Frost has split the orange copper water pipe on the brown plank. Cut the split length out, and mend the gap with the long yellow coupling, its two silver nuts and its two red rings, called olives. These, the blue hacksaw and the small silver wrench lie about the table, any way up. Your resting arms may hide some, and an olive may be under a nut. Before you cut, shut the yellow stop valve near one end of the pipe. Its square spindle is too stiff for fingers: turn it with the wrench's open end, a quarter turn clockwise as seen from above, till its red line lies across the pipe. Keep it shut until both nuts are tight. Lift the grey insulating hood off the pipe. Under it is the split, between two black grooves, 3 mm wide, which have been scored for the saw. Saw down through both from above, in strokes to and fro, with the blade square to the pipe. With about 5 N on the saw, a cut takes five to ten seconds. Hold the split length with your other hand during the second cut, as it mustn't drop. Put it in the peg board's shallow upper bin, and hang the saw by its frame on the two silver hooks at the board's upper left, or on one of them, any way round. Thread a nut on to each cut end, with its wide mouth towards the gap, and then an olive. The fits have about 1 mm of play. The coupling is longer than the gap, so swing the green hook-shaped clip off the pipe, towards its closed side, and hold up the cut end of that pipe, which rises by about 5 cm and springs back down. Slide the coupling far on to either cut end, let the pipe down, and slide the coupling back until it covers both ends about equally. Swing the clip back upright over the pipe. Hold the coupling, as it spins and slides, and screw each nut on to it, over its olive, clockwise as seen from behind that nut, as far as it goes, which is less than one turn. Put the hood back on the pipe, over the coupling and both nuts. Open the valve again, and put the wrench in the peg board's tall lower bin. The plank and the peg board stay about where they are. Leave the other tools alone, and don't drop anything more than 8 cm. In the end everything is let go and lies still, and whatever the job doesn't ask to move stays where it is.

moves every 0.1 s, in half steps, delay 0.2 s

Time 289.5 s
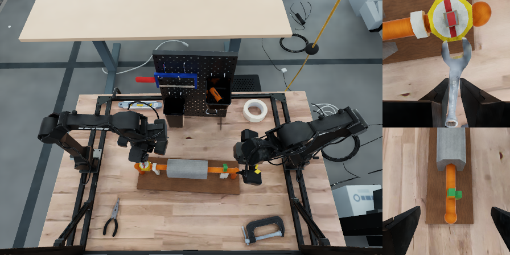C563 R538700315451587504507499600079 L450716337501600506403499523011

L502504501
hold
hold
hold
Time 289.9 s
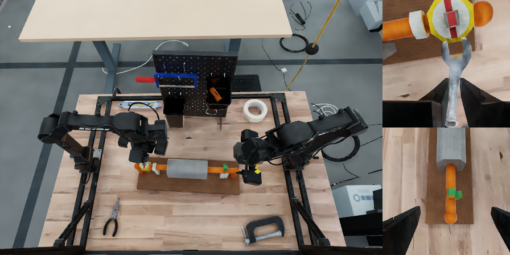C563 R538700315451587504507499600079 L450718337501600506403499523011

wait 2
L501502496501502498490
L499504492
L499502492500504500490
L498502493
L498502493
L499500492
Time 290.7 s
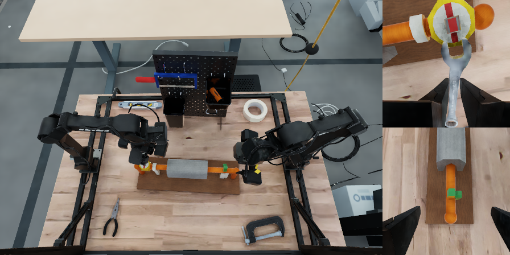C563 R538700315451587504507499600079 L450718336501600507403499524011

L499500492
L499498492
L498500493
L498500493
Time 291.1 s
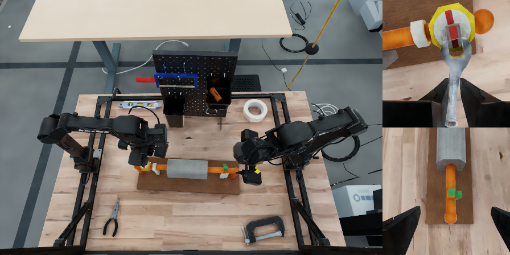C563 R538700315451587504507499600079 L450718334501600507403499525011

L499500492
L498500490
L498500490
L501500493
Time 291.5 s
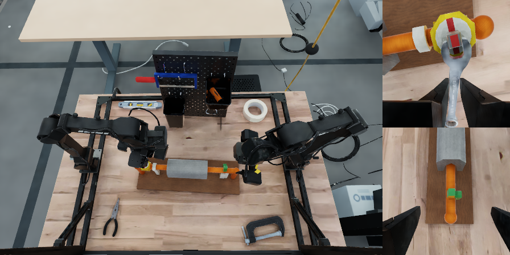C563 R538700315451587504507499600079 L450718332501600507403499525011

L500500497
hold
hold
hold
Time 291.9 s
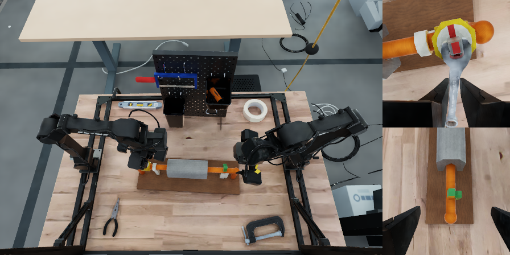C563 R538700315451587504507499600079 L450718331501600507403499525011

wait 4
L494500501498484499490
L487500500497466500490
L484500500499458502490
L484500500499458502490
L486502499498458499490
L484502497498458499490
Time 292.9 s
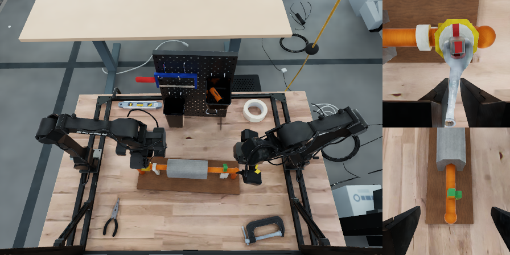C563 R538700315451587504507499600079 L448718332500600507400500504012

L483500496499458502490
L484500494499458502490
L485500493497458500490
L484502492497458500490
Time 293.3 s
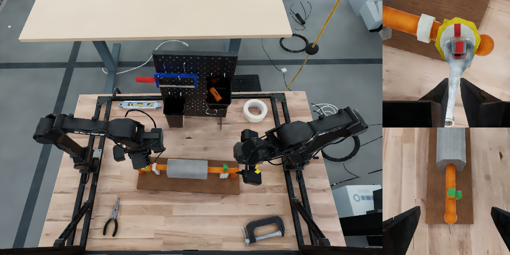C563 R538700315451587504507499600079 L446718331499600507403501475012

L485502490497458500490
L485500490497458500490
L486502489497458500490
L487500487497458500490
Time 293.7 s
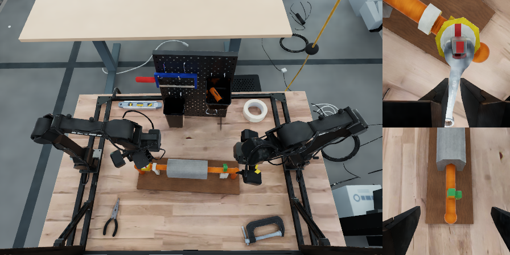C563 R538700315451587504507499600079 L443718330497600506414501448012

L489502485499458502490
L489502485499458502490
L491500485497460500490
L490502484497462500490
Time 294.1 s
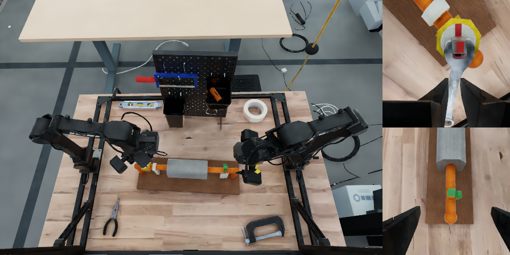C563 R538700315451587504507499600079 L440718328496600506433501426012

L493502484497462500490
L493500484497462500490
L496500486497474500490
L497502487497476500490
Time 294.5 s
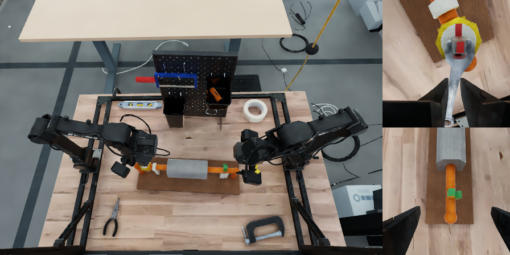C563 R538700315451587504507499600079 L438718326494600505455502411012

L497500487497474500490
L496500486497474500490
L499500489497476500490
L500500487498476499490
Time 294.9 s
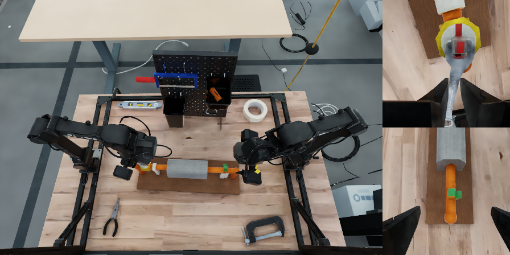C563 R538700315451587504507499600079 L437718324494600504472502404012

L500500487498476499490
L498502490497482500490
L499500489497482500490
L502500488497480500490
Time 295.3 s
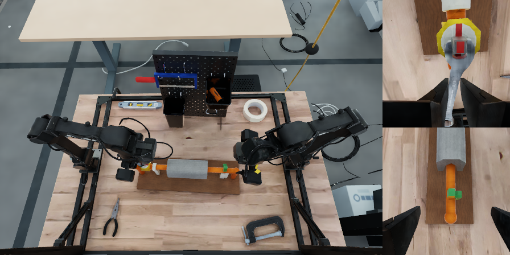C563 R538700315451587504507499600079 L437718323493600503487502401012

L500500490497482500490
L502500491497492500490
L501500493
L503500497497510500490
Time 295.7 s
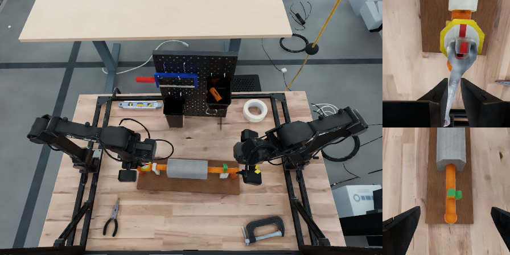C563 R538700315451587504507499600079 L437718322493600503498503400013

L503500500497520500490
L502500501498524499490
L500502500498516499490
L500502500498512499490
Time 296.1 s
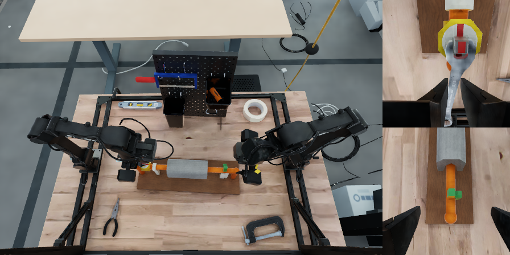C563 R538700315451587504507499600079 L437718322493600502491502400013

L503500503500512500490
L502502501499508502490
hold
hold
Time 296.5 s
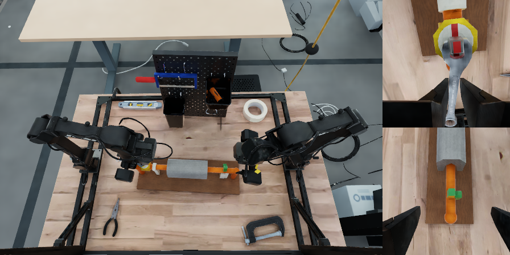C563 R538700315451587504507499600079 L437718322494600502482501402012

hold
hold
L490496500
L477492499
L470490499
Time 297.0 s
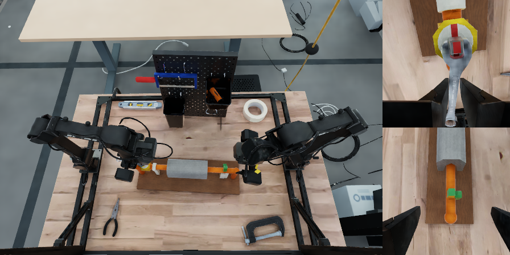C563 R538700315451587504507499600079 L437718322493600502482500402012

L472492500
L476494501
L496490507503498487490
L511484515508494475490
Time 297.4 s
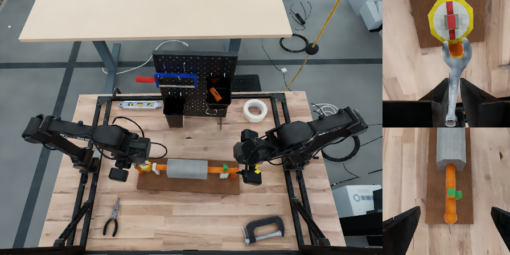C563 R538700315451587504507499600079 L432717322494600501482500402012

L518482520510492469490
L518482522510490469490
L516484521509492471490
L516484521509492471490
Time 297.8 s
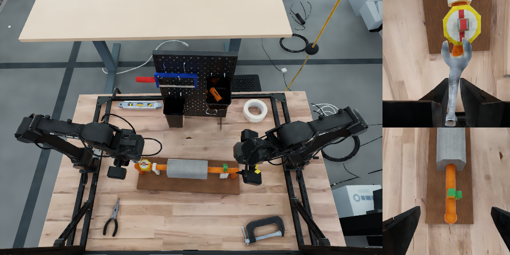C563 R538700315451587504507499600079 L434714325509599506486507401012

L516482521509492471490
L519482521510490469490
L518482520509490471490
L516482521510492472490
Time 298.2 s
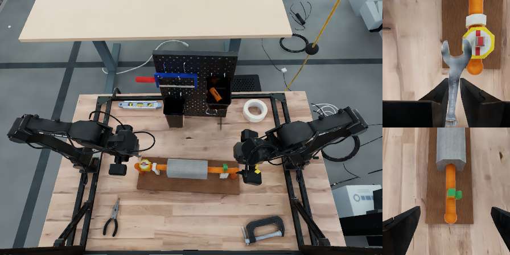C563 R538700315451587504507499600079 L437711329529595513494516401011

L516480521509492471490
L516482521509490471490
L516482518507490472490
L516482521509490474490
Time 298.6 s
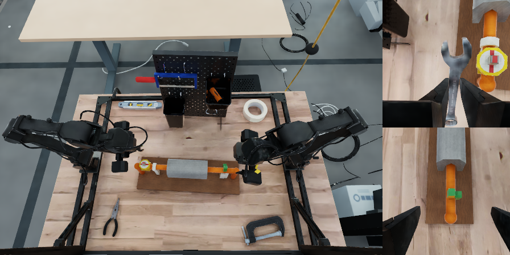C563 R538700315451587504507499600079 L441707333546586521503522403011

L516480521509492474490
L516480521507492472490
L519476524508490468490
L520474529509486464490
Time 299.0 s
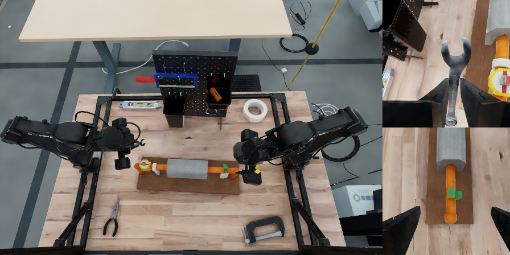C563 R538700315451587504507499600079 L444704337560574529514526404011

L521472531511486462490
L524470530511486462490
L524472530511486465490
L521474531510486466490
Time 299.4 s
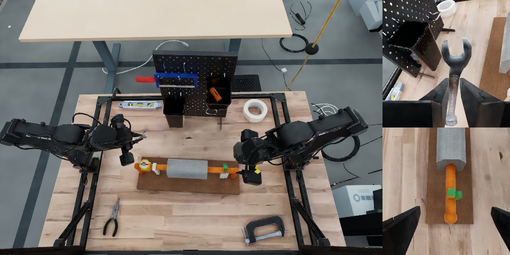C563 R538700315451587504507499600079 L449699343573556539529527408011

L521472531507486467490
L521472531508486468490
L521470531507484469490
L521472531506486471490
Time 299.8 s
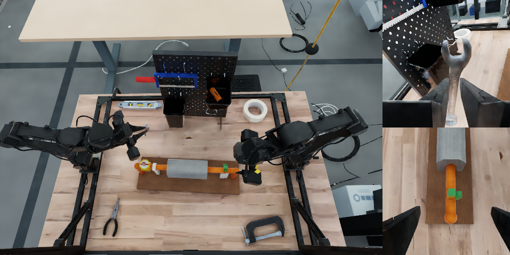C563 R538700315451587504507499600079 L454693349580534550544524413011

L523470535507484469490
L526466537507482467490
L530462543507478467490
L533460548505476468490
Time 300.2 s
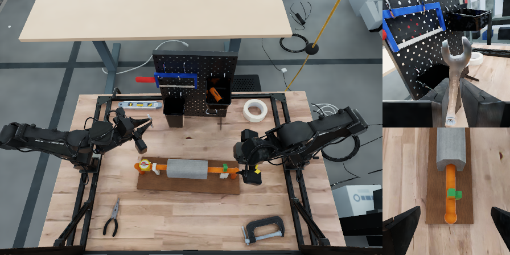C563 R538700315451587504507499600079 L459687356579515559557517420011

L528466541504474470490
L523472535503474471490
L518480528501476477490
L515486526501478483490
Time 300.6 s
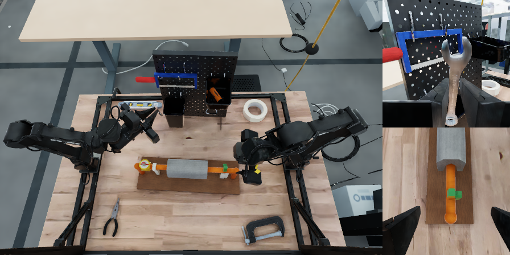C563 R538700315451587504507499600079 L465680364569496572572506431011

L514488524499478486490
L514494524499478489490
L517496524498478493490
L515498523499478494490
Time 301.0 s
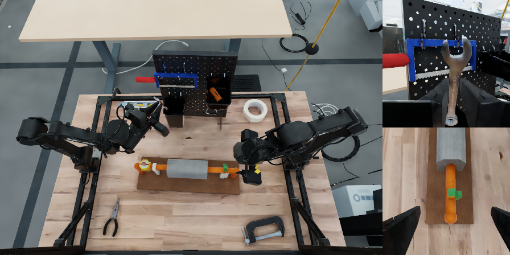C563 R538700315451587504507499600079 L468678369556488582582497443011

L515502523500478497490
L515506523498478499490
L515508523499478502490
L513510521500478503490
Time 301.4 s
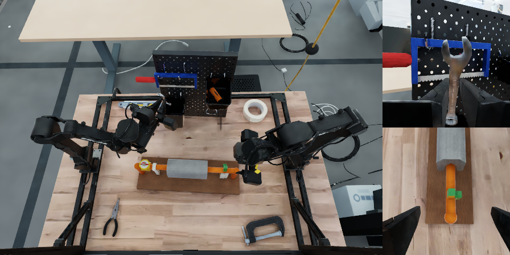C563 R538700315451587504507499600079 L471678374542487590590494457011

L513512521501478506490
L513512521499480507490
L513512521499480507490
L513512521501480506490
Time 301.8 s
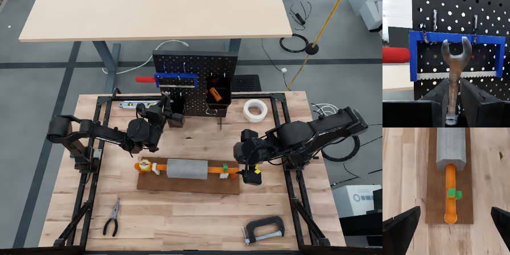C563 R538700315451587504507499600079 L474681378528487595596497471011

L510520513496488505490
L503526505491496505490
L502530504487500503490
L503530503487500503490
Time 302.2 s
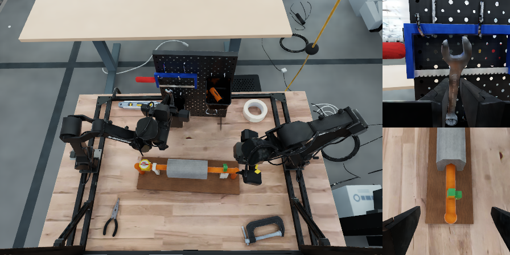C563 R538700315451587504507499600079 L476684382519490598598501481011

L503528503487500500490
L502530504486500501490
L502524501489500501490
L500510500
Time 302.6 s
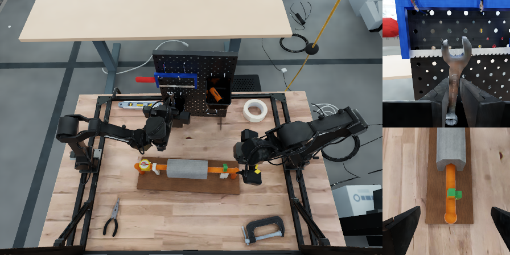C563 R538700315451587504507499600079 L477690382519499598598501481011

hold
hold
hold
hold
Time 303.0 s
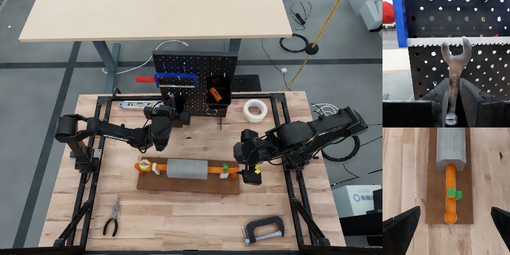C563 R538700315451587504507499600079 L477693383519503598598500481011

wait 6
L502508501496516502490
L504516501492534504490
L506520502488540505490
L506520502486538507490
L507520504482532509490
L507522504480530512490
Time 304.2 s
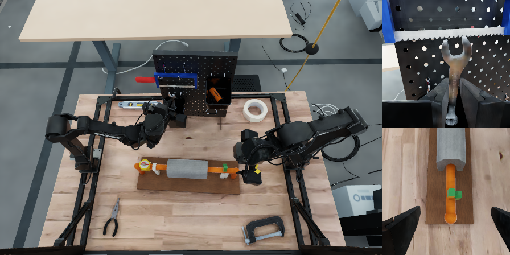C563 R538700315451587504507499600079 L478696383538510592592501461011

L506524505473518517490
L505526507468506520490
L506524508465500520490
L506526508464500522490
